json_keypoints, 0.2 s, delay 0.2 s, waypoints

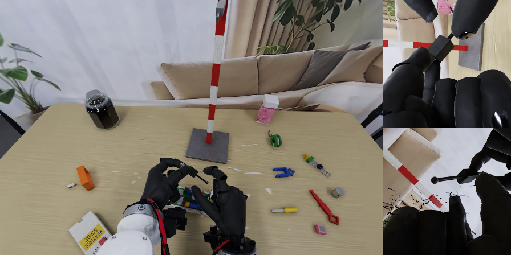R 357 -32 215, 54 82 21, -73 57 -37, 34, tips 6 -126 205, 17 -161 195, -4 -128 129, 4 -129 100, 23 -132 101. L 391 11 233, 64 -74 21, 62 33 -71, 5, tips -4 155 187, 2 156 177, -21 139 96, -6 135 87, 10 128 81. Camera 161 -12 621, 68 1 -74, 0 -100 -1
{"right": {"points": [292.7, -130.4, 190.8, 376.8, -47.7, 225.5, 337.7, -16.9, 205.5], "thumb": [6.2, -126.0, 205.2], "index": [16.8, -161.3, 195.5], "middle": [-4.1, -128.2, 128.6], "ring": [4.4, -128.6, 100.2], "little": [23.4, -131.8, 101.2]}, "left": {"points": [314.5, 99.6, 207.4, 399.2, 15.2, 223.5, 383.5, 6.7, 241.7], "thumb": [-3.8, 154.9, 186.8], "index": [2.2, 155.7, 176.7], "middle": [-20.7, 138.6, 96.1], "ring": [-5.9, 135.0, 86.8], "little": [10.4, 127.7, 80.7]}}

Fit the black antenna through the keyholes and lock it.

{"right": {"points": [306.6, -115.8, 184.7, 390.8, -33.0, 218.3, 353.3, -3.2, 198.7], "thumb": [6.2, -125.8, 205.3], "index": [16.8, -161.5, 195.5]}, "left": {"points": [314.4, 100.4, 208.0, 396.7, 14.3, 225.6, 384.3, 7.7, 239.8], "thumb": [-4.0, 154.8, 186.9], "index": [2.2, 156.0, 176.9]}}
